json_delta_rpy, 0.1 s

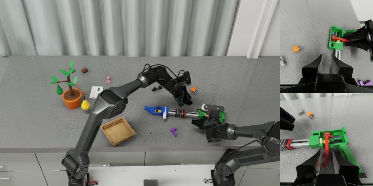R 215 -264 30, 75 -18 -64, -25 -97 -2, 28. L 315 -180 70, -2 -68 -74, -100 1 1, 23. Camera -653 64 1065, 71 -2 -70, -2 -100 0

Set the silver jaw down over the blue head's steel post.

{"right": {"position": {"x": -0.4, "y": 0.4, "z": 2.1}, "rotation": {"roll": 0.2, "pitch": -0.1, "yaw": 0.0}, "grip": 0.30}, "left": {"grip": 0.24}}
